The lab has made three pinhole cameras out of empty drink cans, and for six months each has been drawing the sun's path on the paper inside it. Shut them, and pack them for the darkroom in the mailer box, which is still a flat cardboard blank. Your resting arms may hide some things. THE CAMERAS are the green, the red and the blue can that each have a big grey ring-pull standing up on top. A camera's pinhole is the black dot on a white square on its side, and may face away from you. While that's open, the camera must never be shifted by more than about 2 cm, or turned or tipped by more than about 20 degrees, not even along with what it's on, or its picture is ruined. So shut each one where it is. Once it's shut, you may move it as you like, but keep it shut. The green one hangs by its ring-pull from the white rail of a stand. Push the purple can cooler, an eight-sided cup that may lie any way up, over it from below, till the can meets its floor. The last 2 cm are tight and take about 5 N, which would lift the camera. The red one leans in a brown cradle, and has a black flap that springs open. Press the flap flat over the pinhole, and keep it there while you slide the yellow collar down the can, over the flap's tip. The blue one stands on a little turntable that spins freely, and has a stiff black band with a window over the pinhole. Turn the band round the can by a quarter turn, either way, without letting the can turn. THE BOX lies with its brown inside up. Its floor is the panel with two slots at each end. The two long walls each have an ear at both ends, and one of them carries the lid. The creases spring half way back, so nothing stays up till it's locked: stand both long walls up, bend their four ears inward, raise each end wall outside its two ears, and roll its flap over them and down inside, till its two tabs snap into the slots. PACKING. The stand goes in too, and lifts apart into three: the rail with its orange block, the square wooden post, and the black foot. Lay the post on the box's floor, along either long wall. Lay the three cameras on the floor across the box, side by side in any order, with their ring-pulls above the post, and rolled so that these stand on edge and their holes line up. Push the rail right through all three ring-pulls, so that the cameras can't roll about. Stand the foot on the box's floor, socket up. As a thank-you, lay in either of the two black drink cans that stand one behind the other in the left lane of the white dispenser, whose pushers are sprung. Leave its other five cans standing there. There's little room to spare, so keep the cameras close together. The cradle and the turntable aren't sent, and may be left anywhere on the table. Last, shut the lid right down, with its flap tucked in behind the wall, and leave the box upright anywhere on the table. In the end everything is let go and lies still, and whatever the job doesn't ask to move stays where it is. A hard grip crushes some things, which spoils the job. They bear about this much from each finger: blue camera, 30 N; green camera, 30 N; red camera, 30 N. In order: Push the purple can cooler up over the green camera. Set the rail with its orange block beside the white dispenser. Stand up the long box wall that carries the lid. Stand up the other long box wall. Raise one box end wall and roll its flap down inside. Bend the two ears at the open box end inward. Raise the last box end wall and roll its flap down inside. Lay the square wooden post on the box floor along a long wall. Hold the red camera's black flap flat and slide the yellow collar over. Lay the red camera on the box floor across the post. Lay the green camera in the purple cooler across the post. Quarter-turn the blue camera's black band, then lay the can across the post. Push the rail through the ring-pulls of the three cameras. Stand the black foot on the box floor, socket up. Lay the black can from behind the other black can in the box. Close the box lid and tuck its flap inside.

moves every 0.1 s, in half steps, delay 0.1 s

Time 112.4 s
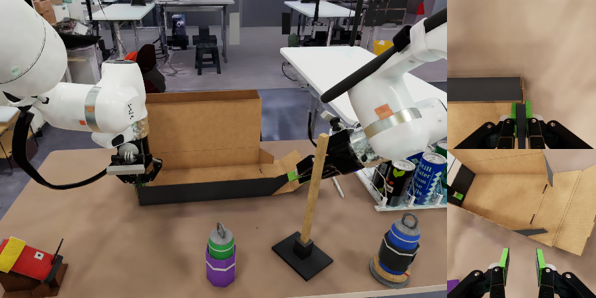C531 R547623412434567534575554539041e605507303 L444638417500600499401500488010e424517313

R505508486484530500500
R503508488488522501500
R503508488490520499500
R505506488486526499500
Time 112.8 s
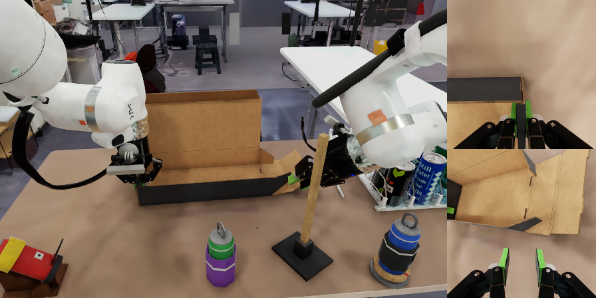C531 R547625410440570538579558519041e604507300 L444638417500600499401500488010e424517313

R503506488488520497500
R501500492496508498500
R506502499
R508502499
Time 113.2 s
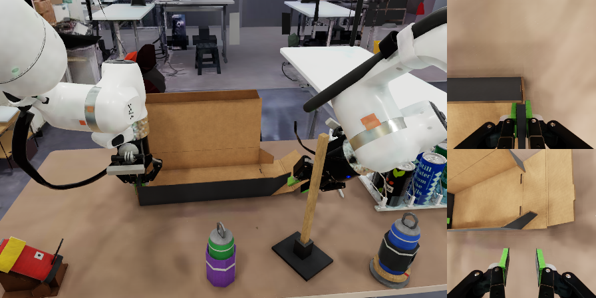C531 R547626409444573540581558509041e603507299 L444638417500600499401500488010e424517313

R504500498
hold
hold
hold
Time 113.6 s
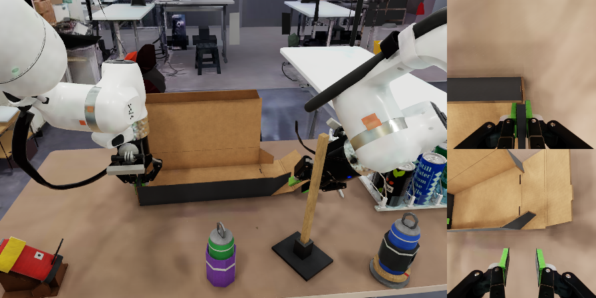C531 R547626408444573540581557509041e603507299 L444638417500600499401500488010e424517313

hold
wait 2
R492524515500500500460
R483548530500500500460
R483544530500500500464
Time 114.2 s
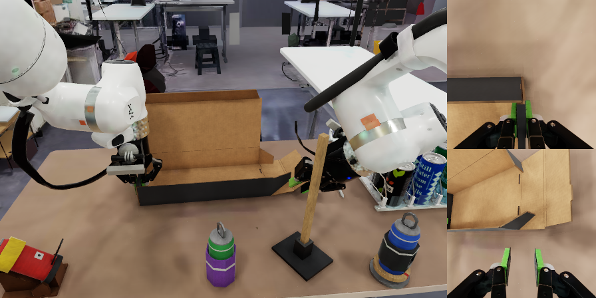C531 R546630410444573540581557509026e603507303 L444638417500600499401500488010e424517313

R487524533500500498474
R484506535502500498484
R480510540502502496495
R481512544501502494500
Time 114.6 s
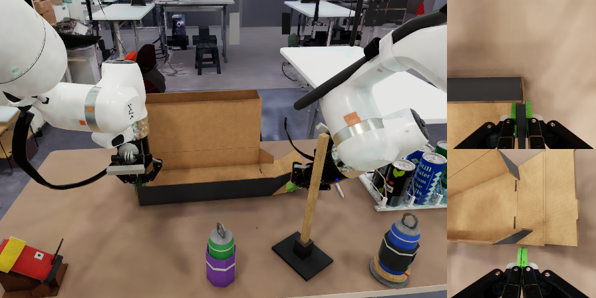C531 R543634418445573540582556510000e602509315 L444638417500600499401500488010e424517313

R483500545503502494500
R480498540503500494500
R504504498500500502500
R526504458495498508500
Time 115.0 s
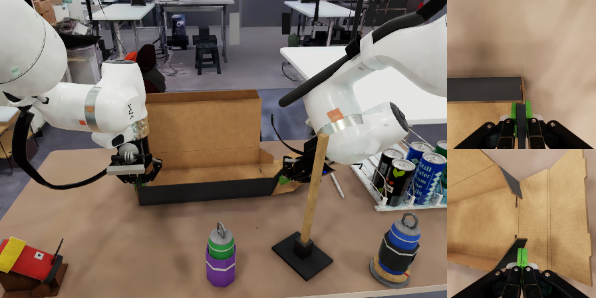C531 R541634424448574542584554509000e602511319 L444638417500600499401500488010e424517313

R531498451497498508500
R531494457497498510500
R531504455497498512500
R532506465497498508500
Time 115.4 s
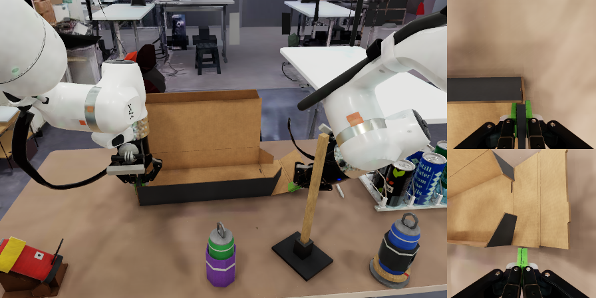C531 R548635414442572538580560509000e604509313 L444638417500600499401500488010e424517313

R534508485499498510500
R537520494495496512500
R553530497495496514500
R548522507497496514500
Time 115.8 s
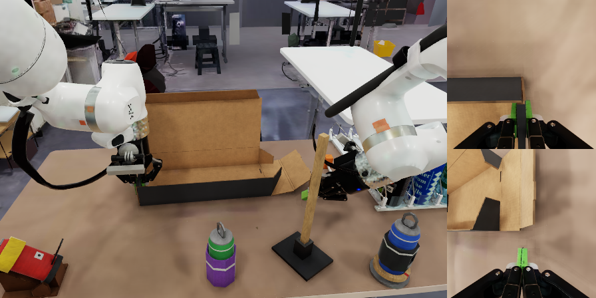C531 R558638411436568536575566508000e606508312 L444638417500600499401500488010e424517313

R512510521499498506500
R497504534
R488500543
R492504539
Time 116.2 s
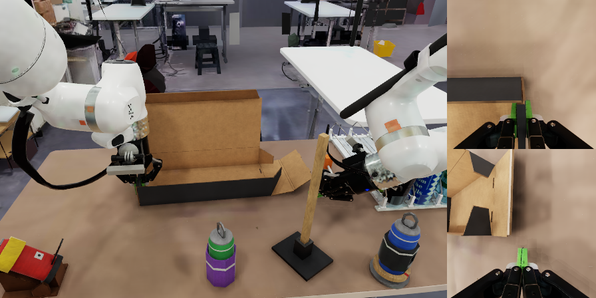C531 R559638417434566535573568509000e608510317 L444638417500600499401500488010e424517313

R487506531
R483502528
R472502515
R463504504
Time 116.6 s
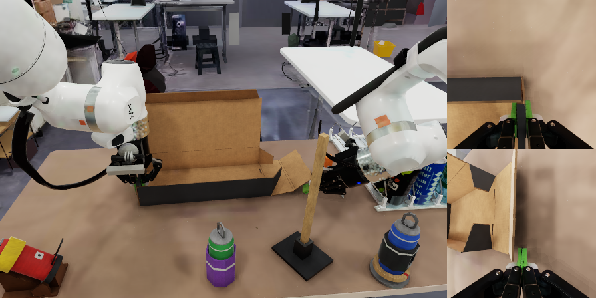C531 R556639422434566535573568509000e607511322 L444638417500600499401500488010e424517313

R460498498
R462490500
R468482503
R470478503
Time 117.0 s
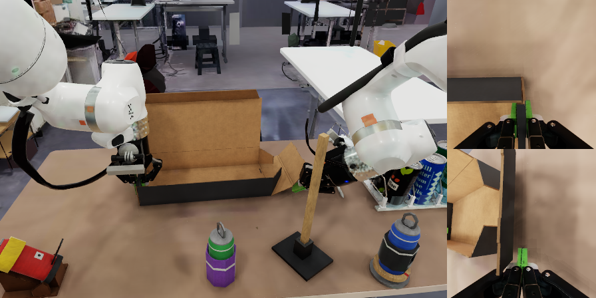C531 R548637422434566535573568509000e606511322 L444638417500600499401500488010e424517313

R470476503
R468476503
R465478504492492501500
R465480504484486502500
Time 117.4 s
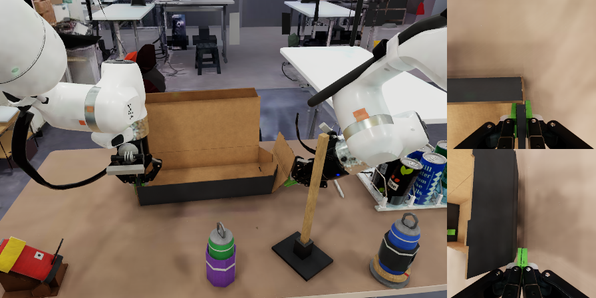C531 R541631422433567530572569509000e605511321 L444638417500600499401500488010e424517313

R473486511476478498500
R480492518473474493500
R486494523473476487500
R487494525476480481500
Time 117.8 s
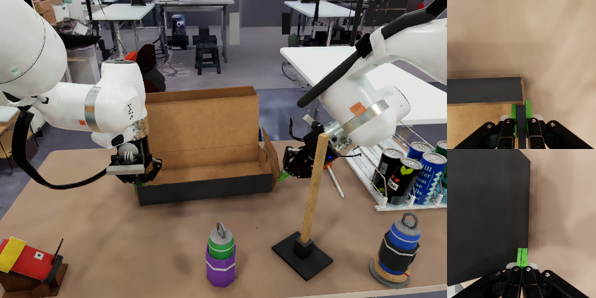C531 R538630424433574508574566509000e605513326 L444637417500600499401500488010e424517313

R488494521481484474500
R488494521483484468500
R490496515492492463500
R495498512500498462500
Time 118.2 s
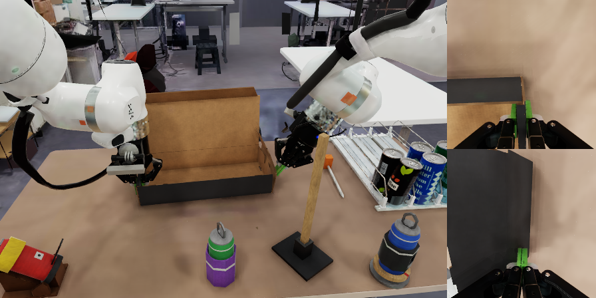C531 R537629428455589494588546510000e603516332 L444637417500600499401500488010e424517313

R494498503506500460500
R496496504506500460500
R496496504504500460500
R493494505504500462500
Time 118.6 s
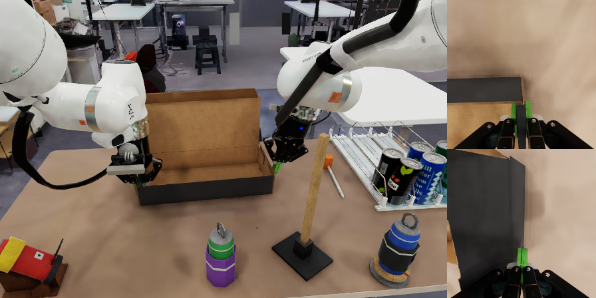C531 R537628428479598497597521512000e599517332 L444637417500600499401500488010e424517313

R491492505504500462500
R490488503504502460500
R490486501504502460500
R488488503506500460500
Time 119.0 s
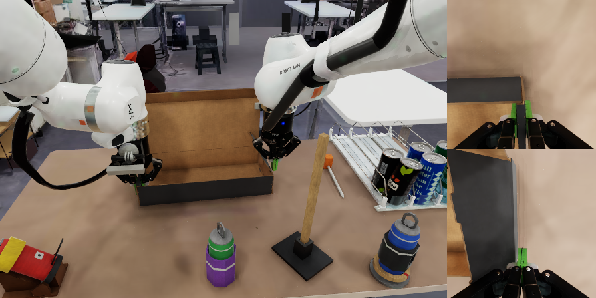C531 R536625428512599501599488512000e593520334 L444638417500600499401500488010e424517313

R490494503502500478500
R494500503
R500504504
R496504500
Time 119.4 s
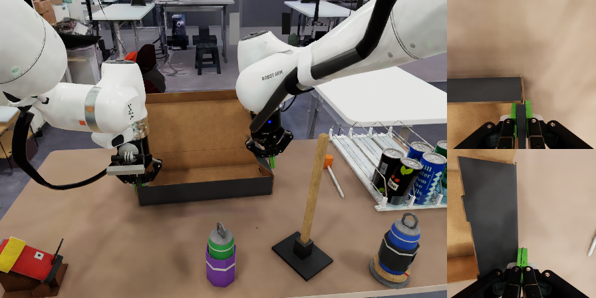C531 R535624429518598502598481511000e589521335 L444638417500600499401500488010e424517313

R492504497
R496504498
hold
hold
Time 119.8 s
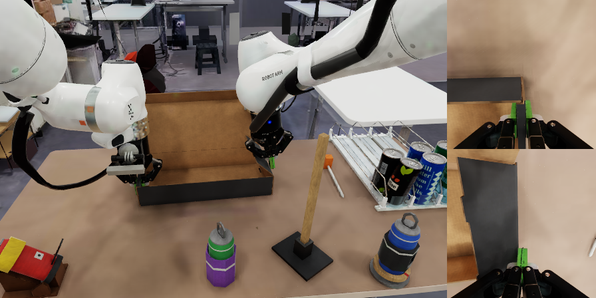C531 R535624429518598502598482511000e589522335 L444638417500600499401500488010e424517313

hold
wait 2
R500498504504498484540
R497494506505496468540
R486500503505498472540
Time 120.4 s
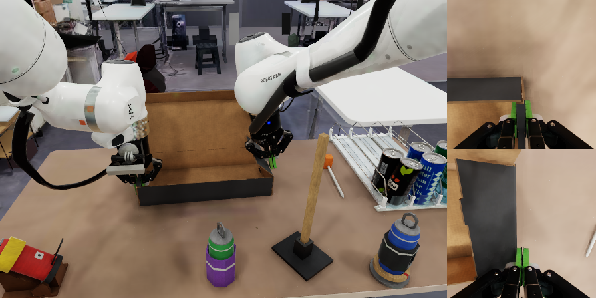C531 R536624429529596504595471513013e587523336 L444638417500600499401500488010e424517313

R476512502501500488536
R480526498500500504527 L506500501
R490530499499500506517
R496526500498500516507
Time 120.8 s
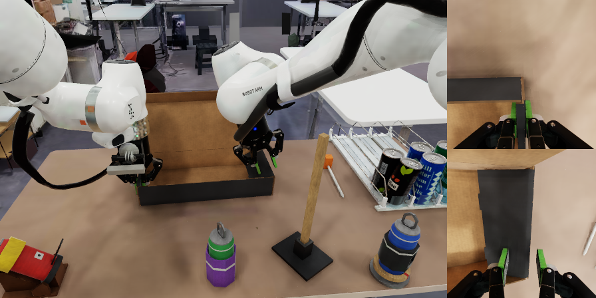C531 R531629429531595505594469513050e584526339 L445637417500600499401500488010e424517313

R500526498496500522500
R508524499496500524500
R508520497496500522500
R506516497498500518500
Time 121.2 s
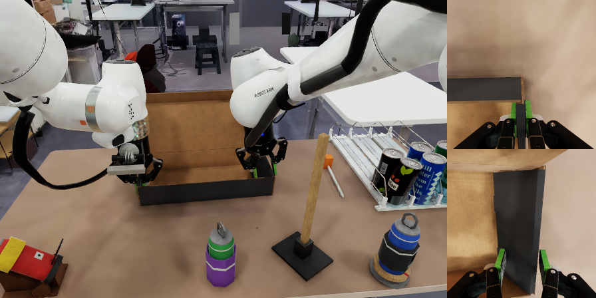C531 R531634430515599502598485514050e587525339 L445638417500600499401500488010e424517313

R506508497499500510500
R506506497499500506500
R502506496497500508500
R506510497497500512500
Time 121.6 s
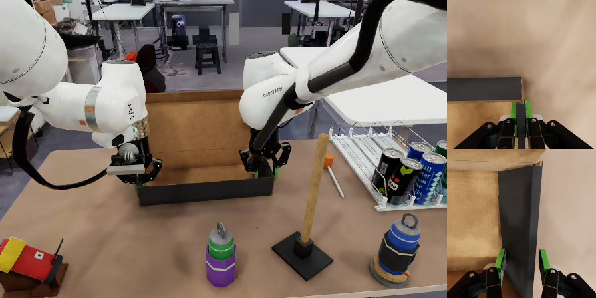C531 R531637430507600501599493513050e590524339 L444638417500600499401500488010e424517313

R510510499499498512500
R508508497499498510500
R504502496
R502498496
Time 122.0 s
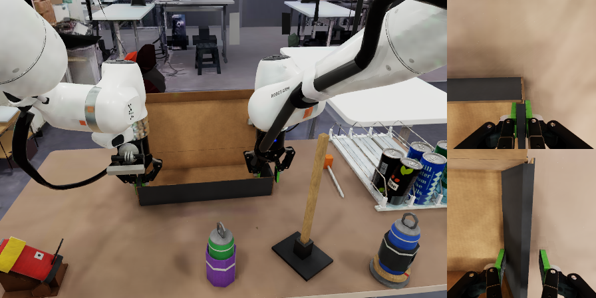C531 R532639430500600500599500514050e592523339 L444638417500600499401500488010e424517313

R500496498
R502496498
R502496498
R502496498
R502496498
R504498498
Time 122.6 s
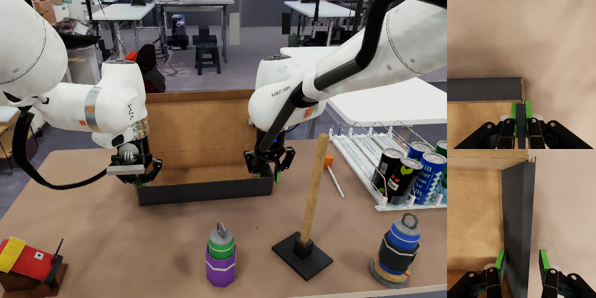C531 R532638429500600500599500514050e592523339 L444638417500600499401500488010e424517313

hold
hold
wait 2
R500500500500500500460
R500500500500500500460
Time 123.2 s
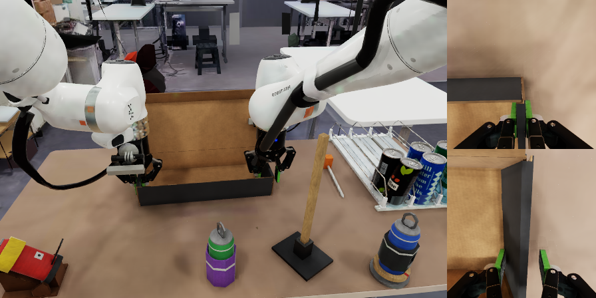C531 R533638429500600500599500514046e592523339 L444638417500600499401500488010e424517313

R500500500500500500460
R500500500500500500464
R500500500500500500474
R504500502500500500485
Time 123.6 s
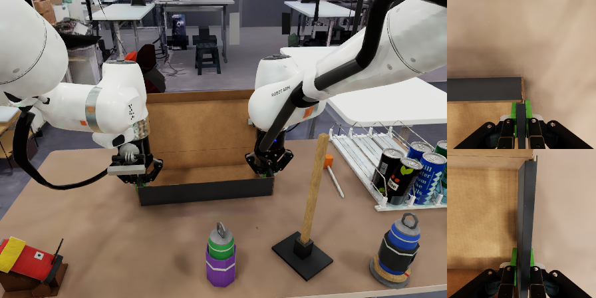C531 R533638429500600500599500514010e592523339 L444638417500600499401500488010e424517313

R500500500500500500491
R500500500500500500491
R500500500500500500491
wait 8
R500500500500500500536 L500500500500500500540
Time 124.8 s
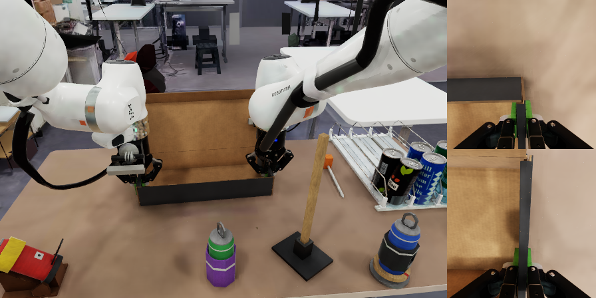C531 R533638429500600499599500514010e592523339 L444638417500600499401500488010e424517313

R500500500500500500536 L500500500500500500540
R500500500500500500534 L500500500500500500540
R494500497500500500524 L506500499500500500540
R494500497500500500514 L506500499500500500531
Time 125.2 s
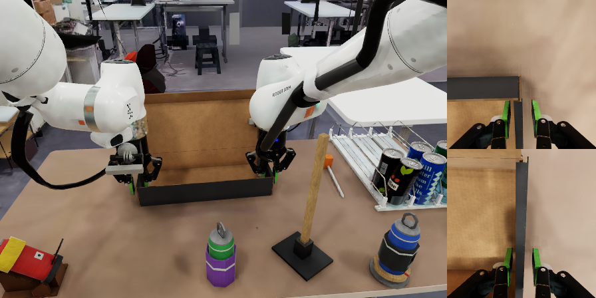C531 R533638429501600500599500514040e592523339 L444638417500600499401500488039e424517313

R498500500500500500505 L504500500500500500522
L500500500502500500512
hold
hold
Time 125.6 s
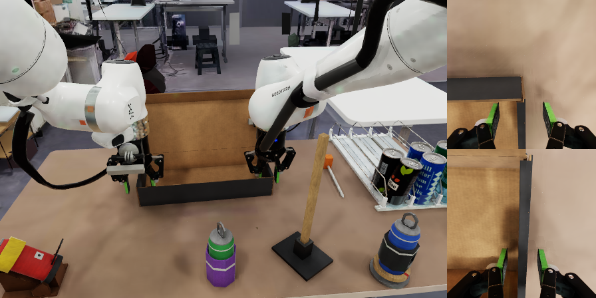C531 R533638429501600500599500514046e592523338 L444638417500600499401500488060e424517313

hold
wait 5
R500462500 L500462500
R500424500 L500426500
R500400498 L498400498
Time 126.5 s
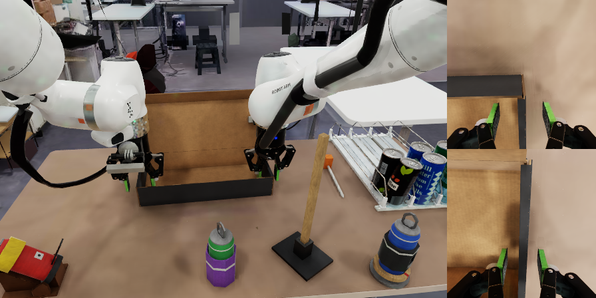C531 R533628430501600500599499514046e593521336 L445627417500600501401500488060e422515310

R500408496 L498408498
R500458498 L500456500
R500490498 L500492500
R498508498 L498510500
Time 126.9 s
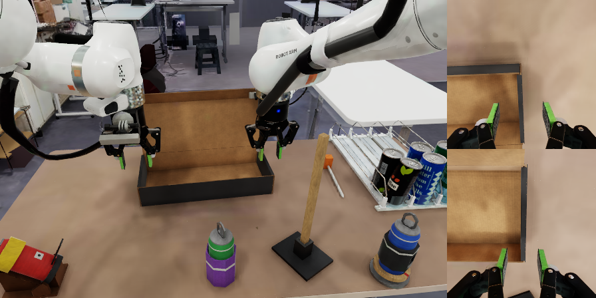C531 R533619429501600499599499514046e594519333 L444618417500600500401500488060e419513306

R498504500 L500504502
R498500500 L502496500
hold
hold
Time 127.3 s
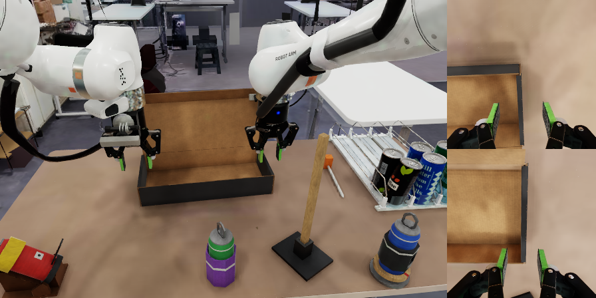C531 R533619429501600499599499514046e594519333 L444619417500600500401500488060e419513306

hold
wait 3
R503464472488494495500 L470464497
R504430444477488492500 L440426494
R500416442475488489500 L439428490498492500500
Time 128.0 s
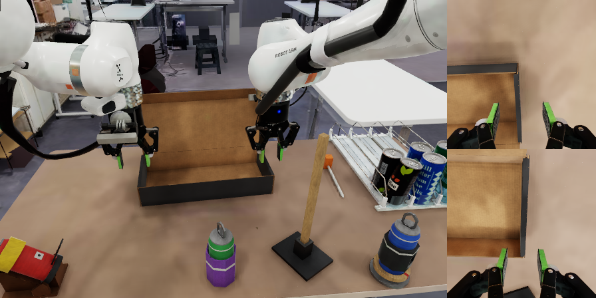C531 R533610422505599490598497520046e594518332 L437609416501600500401501487060e417512304

R501436454479490492500 L463462488496484498500
R502458462481492492500 L484492494496484500500
R502450462481492492500 L484488494496480498500
R502440458481490492500 L483482492494476495500
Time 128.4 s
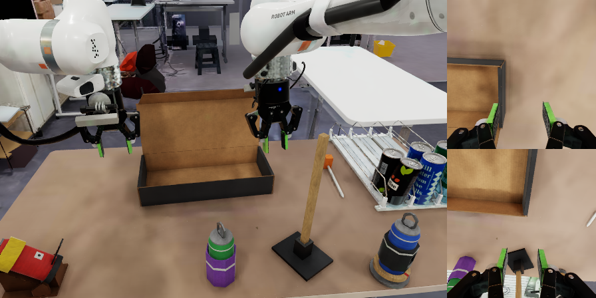C531 R534599413511596476596495527046e593518332 L432605415503600497404502472060e414511301

R500444460481490492500 L487488491494476495500
R502448460481492492500 L489492493494476497500
R502448458481492490500 L489490493494476497500
R502446458483490492500 L487488493494476495500
